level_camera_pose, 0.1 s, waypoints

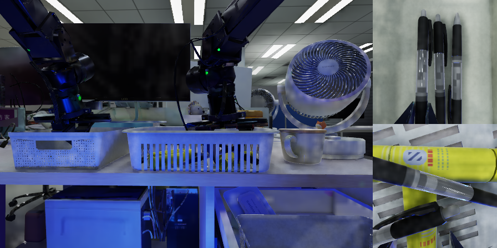R 86 84 447, 12 98 13, 93 -7 -35, 45. L -256 63 509, 1 88 47, 100 0 -2, 11. Camera 103, 0 2 100, 100 0 0
R521521362512598513593493465045 L436516377501588547600500498011

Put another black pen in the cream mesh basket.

R521521362512598513594493466046 L436516377501589546600500498020
